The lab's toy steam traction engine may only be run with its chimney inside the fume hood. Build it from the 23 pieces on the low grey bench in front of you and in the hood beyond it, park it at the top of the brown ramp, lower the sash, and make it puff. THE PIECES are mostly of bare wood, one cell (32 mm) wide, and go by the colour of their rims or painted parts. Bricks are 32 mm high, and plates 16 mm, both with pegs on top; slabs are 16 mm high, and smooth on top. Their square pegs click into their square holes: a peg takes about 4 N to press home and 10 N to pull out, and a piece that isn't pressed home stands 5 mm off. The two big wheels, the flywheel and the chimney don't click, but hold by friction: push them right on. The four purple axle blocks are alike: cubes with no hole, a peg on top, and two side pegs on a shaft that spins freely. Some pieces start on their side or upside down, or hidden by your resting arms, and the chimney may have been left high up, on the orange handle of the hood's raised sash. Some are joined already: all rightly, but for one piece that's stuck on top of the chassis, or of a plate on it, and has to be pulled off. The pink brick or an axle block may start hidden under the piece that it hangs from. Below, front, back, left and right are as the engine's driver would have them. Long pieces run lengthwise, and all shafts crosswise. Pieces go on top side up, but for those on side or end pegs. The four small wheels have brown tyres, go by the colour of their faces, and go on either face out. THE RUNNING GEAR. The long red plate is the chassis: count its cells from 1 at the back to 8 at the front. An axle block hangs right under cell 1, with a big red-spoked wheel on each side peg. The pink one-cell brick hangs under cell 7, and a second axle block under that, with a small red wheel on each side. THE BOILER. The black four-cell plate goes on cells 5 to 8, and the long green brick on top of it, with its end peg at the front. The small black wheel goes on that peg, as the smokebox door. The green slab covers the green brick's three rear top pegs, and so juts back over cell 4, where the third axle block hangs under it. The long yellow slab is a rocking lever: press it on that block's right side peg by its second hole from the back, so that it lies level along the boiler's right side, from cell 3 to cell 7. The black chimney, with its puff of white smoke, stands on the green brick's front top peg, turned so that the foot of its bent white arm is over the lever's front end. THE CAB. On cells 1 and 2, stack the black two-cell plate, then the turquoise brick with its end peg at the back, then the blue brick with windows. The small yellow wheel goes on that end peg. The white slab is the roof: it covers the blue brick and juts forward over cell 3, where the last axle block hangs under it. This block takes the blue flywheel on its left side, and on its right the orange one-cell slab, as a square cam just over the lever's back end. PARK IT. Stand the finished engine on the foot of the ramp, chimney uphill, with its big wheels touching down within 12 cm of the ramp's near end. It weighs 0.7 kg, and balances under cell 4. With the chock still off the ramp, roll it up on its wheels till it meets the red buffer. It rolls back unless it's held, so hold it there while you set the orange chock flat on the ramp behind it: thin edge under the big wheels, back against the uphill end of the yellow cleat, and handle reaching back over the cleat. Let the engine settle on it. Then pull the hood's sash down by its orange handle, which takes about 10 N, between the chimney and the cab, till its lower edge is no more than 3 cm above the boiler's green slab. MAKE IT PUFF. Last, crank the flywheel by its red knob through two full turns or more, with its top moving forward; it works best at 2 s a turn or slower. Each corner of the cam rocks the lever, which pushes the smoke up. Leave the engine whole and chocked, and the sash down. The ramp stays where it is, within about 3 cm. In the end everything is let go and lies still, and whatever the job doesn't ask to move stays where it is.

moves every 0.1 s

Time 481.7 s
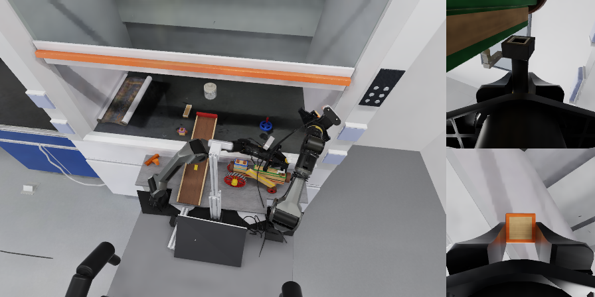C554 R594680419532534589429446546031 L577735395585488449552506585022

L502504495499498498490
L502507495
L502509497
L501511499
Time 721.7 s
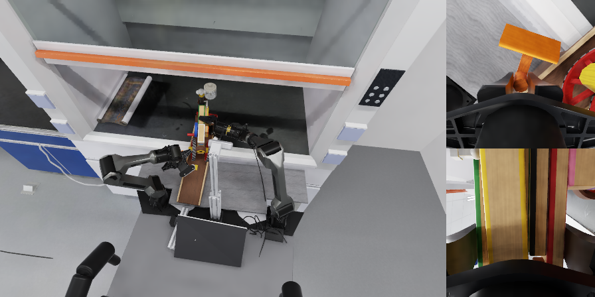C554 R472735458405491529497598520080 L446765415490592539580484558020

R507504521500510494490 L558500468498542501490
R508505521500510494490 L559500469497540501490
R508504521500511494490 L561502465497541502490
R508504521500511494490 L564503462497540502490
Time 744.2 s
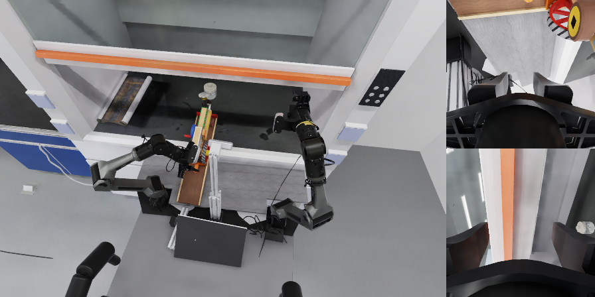C554 R566648410496509600502600492071 L475734392559580509522474594037

R517491522494512504500 L515467508492486482500
R513498542495513501500 L515465510492485481500
R509500547496512500500 L514467508493487482500
R507498547497509500500 L514466510492486481500
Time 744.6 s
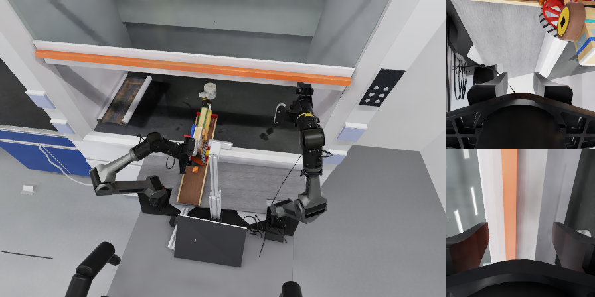C554 R569647416505515599500599485071 L476729396564576513505479598037

R509494542499508500500 L513466511492485481500
R509492534501506500500 L513468509493487482500
R505495525501504500500 L512469510494487482500
R504496519501503500500 L511471511493487483500
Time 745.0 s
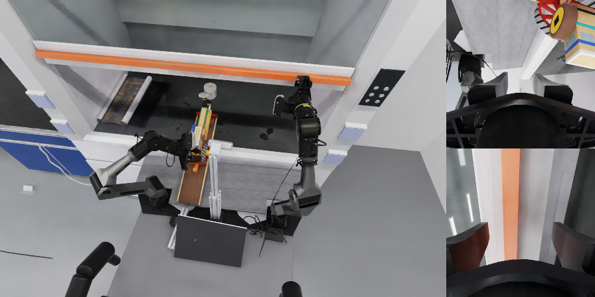C554 R570647424508517598500598483071 L476725399568571518489485598037

R504496516502503501500 L511472511493487483500
R504495513502503501500 L512475507495491485500
R504495513502503501500 L511477506496492486500
R504495513503503501500 L511477507496492485500
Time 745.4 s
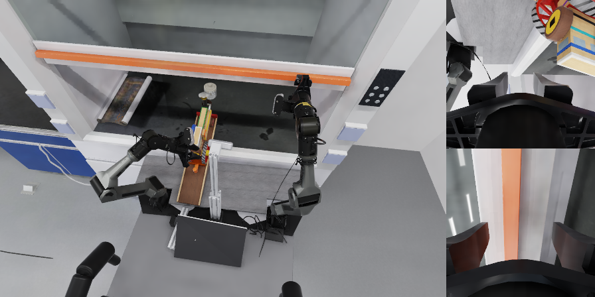C554 R570647425509517598500599483071 L475724402568570522478491597037

R504496511502503501500 L511477509496491485500
R503497508 L511477509496490485500
R503498504 L511478509496491485500
R503497500 L511479506497494486500
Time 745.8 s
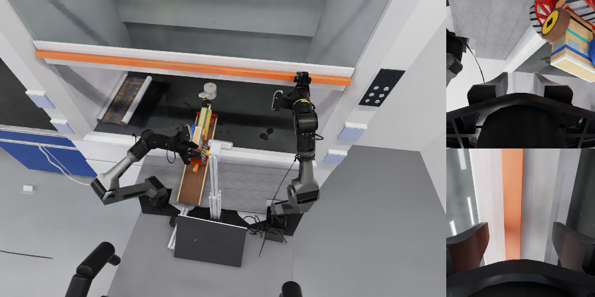C554 R570647428510517598499599483071 L475722404569568525469497595037

R501497498 L511480504499496488500
R501499498 L512481501500498489500
R500500499 L512481501501499489500
L511481502501499490500
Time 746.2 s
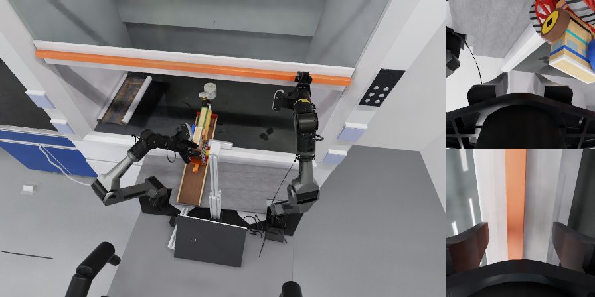C554 R571646428511516598499599484071 L475722405570567525467499594037

L511481502502499490500
L510483502502499491500
L507488502501499493500
L504492500500500495500
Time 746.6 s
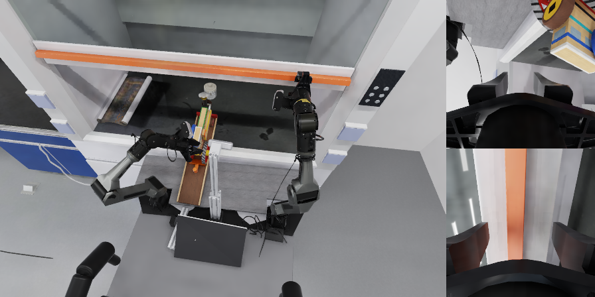C554 R571646428511516598499599484071 L477718405574562526466500594037

L502496499
hold
hold
hold
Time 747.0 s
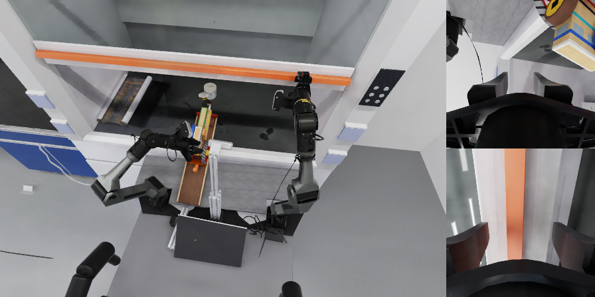C554 R571646428511516598499599484071 L478718405575560526466501594037

R504502498 L498499508497494498500
R508503495501501501500 L495497514492487495500
R506502495 L494495519489483492500
R502499496 L493495520488481491500
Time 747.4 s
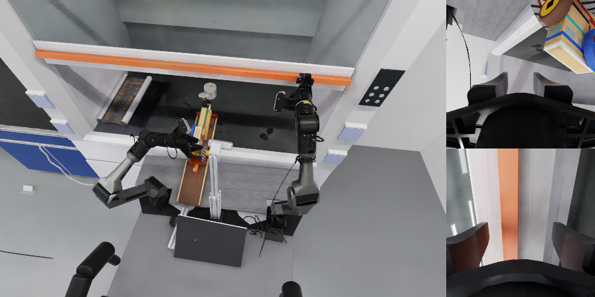C554 R573648428512516598498599484071 L476716410575558532454509588037

R501498497 L492494520488481490500
R500498498 L492495521487481490500
R500498498 L491495520487482489500
R499498498 L491495520488482488500
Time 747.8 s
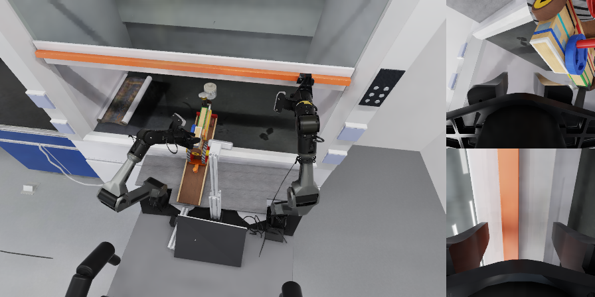C554 R573648427512516598498599484071 L473714417573554542438525575037

R500498499 L490495520488482488500
R500498499 L489496520488482488500
L488496519488482487500
L487496519489482487500
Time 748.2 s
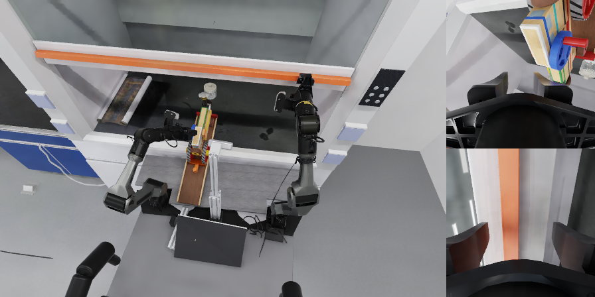C554 R573648427512516598498599484071 L469711423570549552428541557037

L486496519489482486500
L485496519489482485500
L485496518490483485500
L485496517490483485500
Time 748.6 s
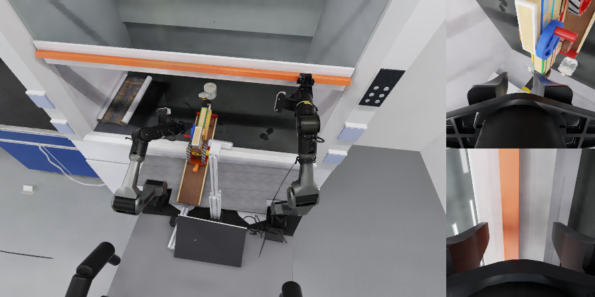C554 R573647427512516598498599484071 L463709430564544562426556536037

L484498517490484484500
L484501517490484484500
L486507516488485484500
L488512515487486484500
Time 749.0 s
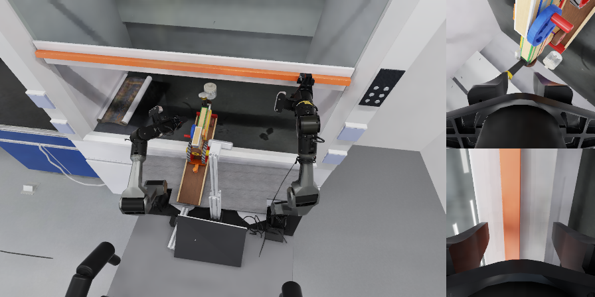C554 R573647427512515598498599485071 L457708436558541571431570516037

L488518514486486483500
L488521514486486483500
L489522513485486483500
L489522513485487483500
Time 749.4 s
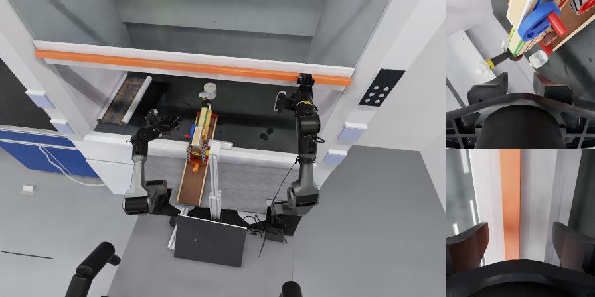C554 R573647427512515598498599485071 L453713440552540575443582495037

L489523512486487482500
L488525511486487482500
L488526511485486482500
L487527510485486483500
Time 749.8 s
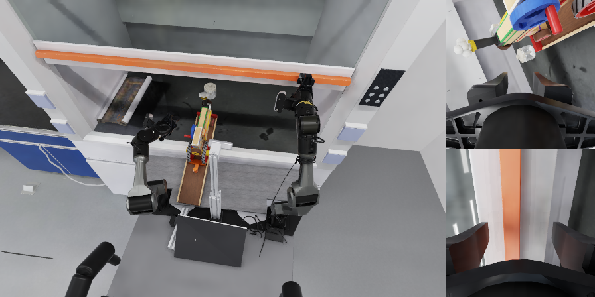C554 R573647427512515598498599485071 L448719444546541579461589477037

L487528509485486482500
L488529507485487482500
L492528502486489482500
L496527498487491483500
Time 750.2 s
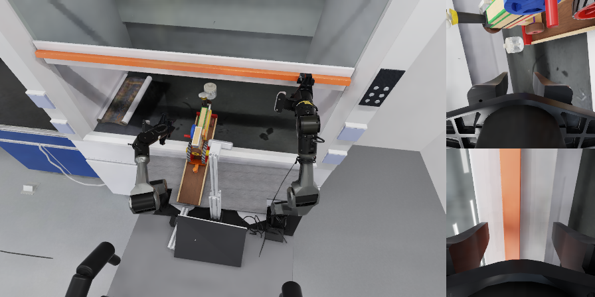C554 R573647427512515598498599485071 L443726446540543581482590461037

L506522488488497487500
L514517481491503490500
L518514478492506492500
L520512477493508494500
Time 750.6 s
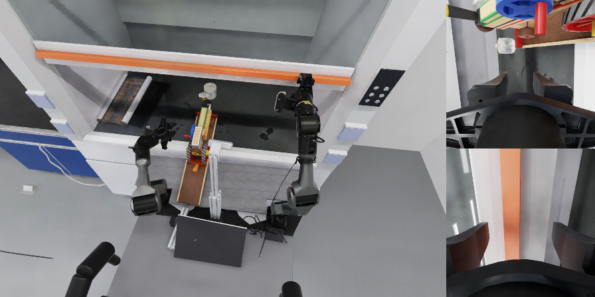C554 R573647427512515598498599485071 L444730443542545579491588454037

L519510479493508495500
L517510481494507496500
L515510483494507496500
L514511484494507497500
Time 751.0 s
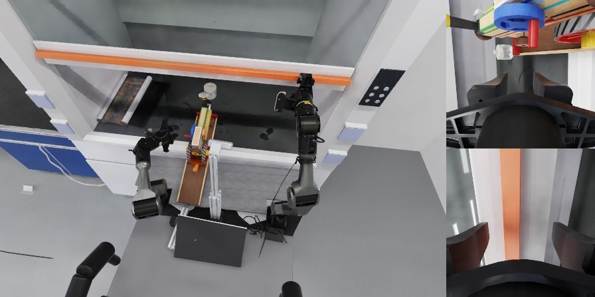C554 R573647427512515598498599485071 L447731439546545576492588453037

L514511485494507497500
L513510485494506497500
L513510486494506497500
L511509488495505497500
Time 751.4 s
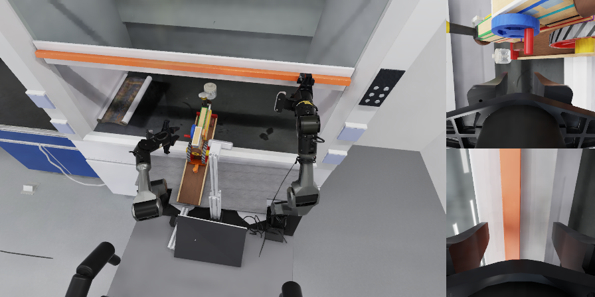C554 R573647427512515598498599485071 L448731437548546575492587452037

L510509490495505498500
L509509491495505498500
L509509492495505498500
L509509492495505498500
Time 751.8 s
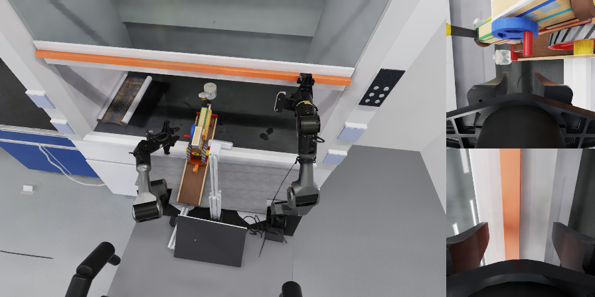C554 R573647427512515598498599485071 L449731436548545575491588452037

L508508492495505498500
L507507494496504498500
L505504496498503498500
L502502499
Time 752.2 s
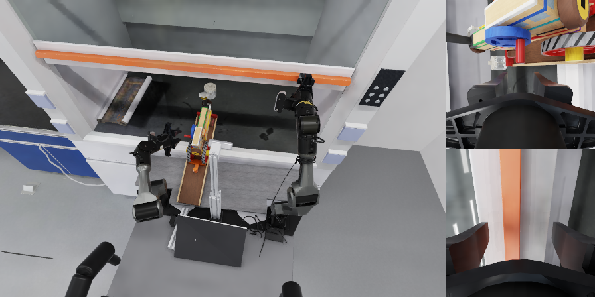C554 R573647427512515598498599485071 L451733434552547571490586450037

hold
hold
hold
hold
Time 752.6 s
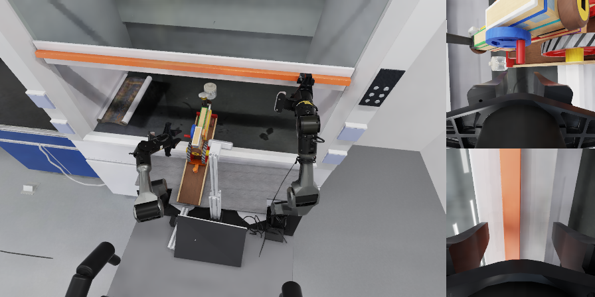C554 R573647427512515598498599485071 L451732434552547571490586450037

R501500505
R502499512
R502499516
R501502520
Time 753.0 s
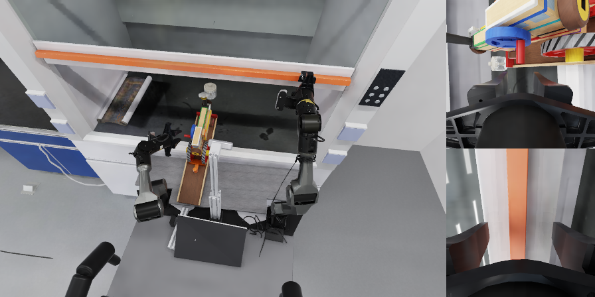C554 R574646429512514598498599486071 L451733434552547571491586450037

R500505520
R499504515
R500503513
R500502512
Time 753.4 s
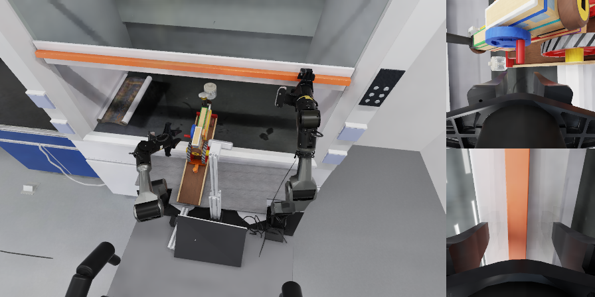C554 R574646432512514598498599486071 L451733434553547571491586450037

R500503513
R500503513
R500503512
R499503509
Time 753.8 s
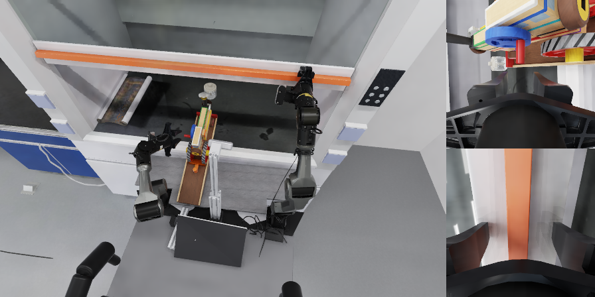C554 R574646435512515598498599485071 L451733434553547571491586450037

R499502506
R499502505
R499503505
R499503505
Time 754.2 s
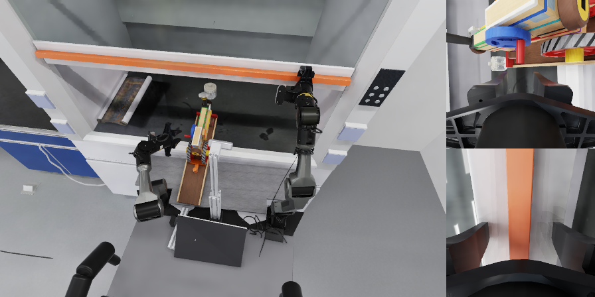C554 R574646435512514598498599486071 L451733434553547571491586450037

R499503505
R499503505
R499503504
R500503504
R500503504
R500503503
R500502502
R500502502
R500502502
hold
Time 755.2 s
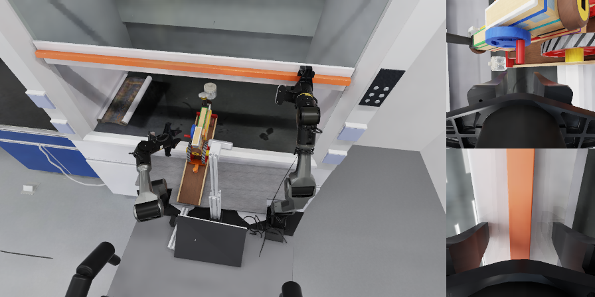C554 R574646435512514598498599486071 L451733434553547571491586450037

R500501501500501500460
R500501501500501500460
R500503501499501500460
R501504501498501501464
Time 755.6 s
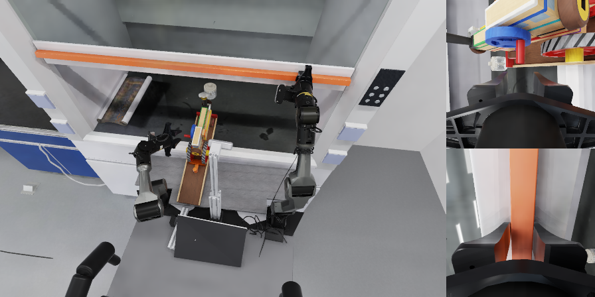C554 R574645436512513598498599487022 L451733434553547571491586450037

R501504500498501501477
R501503499499501500481
R501503499499500500481
R501504500498500500481
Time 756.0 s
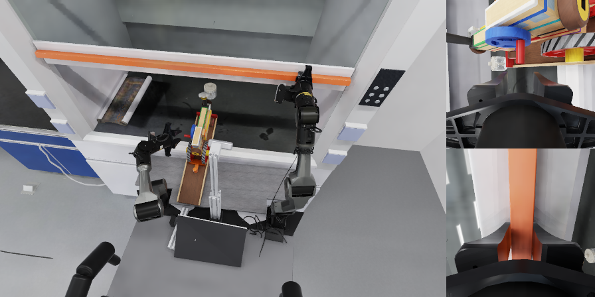C554 R574645436512513598497599487020 L451733434553547571491586450037

R500504500
R500503500
R500503500
R500503500
R500502499
R500502499
R500502499
R500502499
hold
hold
R500502500
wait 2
R499512504495500500490
R499522508491499500490
R498531511487499501490
R499540512483500501490
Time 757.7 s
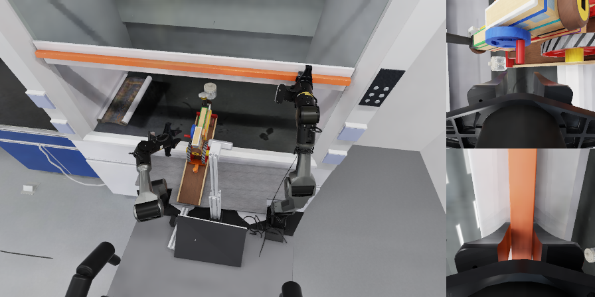C554 R574645436512514598497599487020 L451733434553547571491586450037

R499539511485500501490
R498541510485500501490
R499544510485500501490
R499547510485500501490
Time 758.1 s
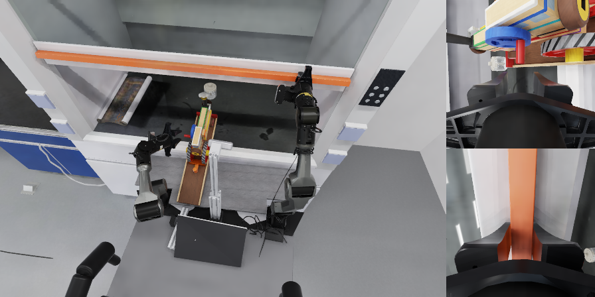C554 R574646436512514598497599487020 L451733434553547571491586450037

R499551510485500501490
R499554510485500501490
R499559509485500501490
R499563509485501501490
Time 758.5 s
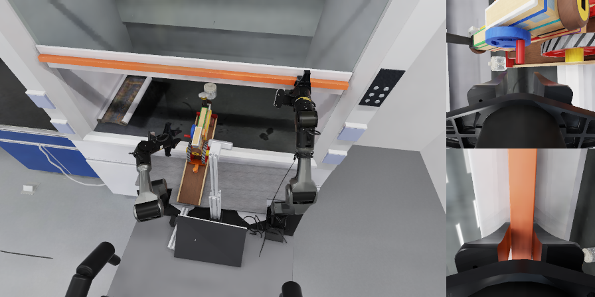C554 R574651436512513598497599487020 L451733434553547571491586450037

R499567509485501501490
R500571508484501501490
R500573508484501501490
R501573507484501501490
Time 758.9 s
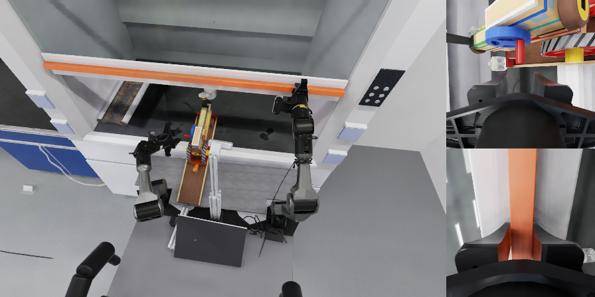C554 R574660436512513599497599487020 L451733434553547571491586450037

R501574507484501501490
R501574506484502501490
R501575506484502501490
R502575506484502501490
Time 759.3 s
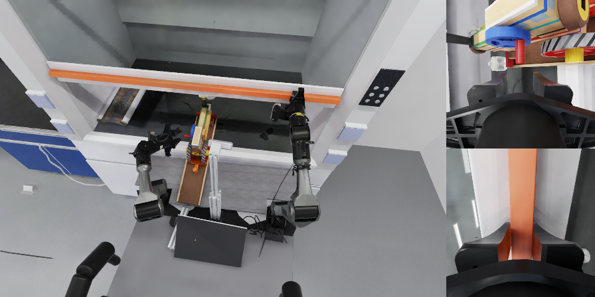C554 R574670436512513598497599487020 L451733434553547571491586450037

R503576505484502501490
R503576504484502501490
R503576504484502501490
R504576504485503501490
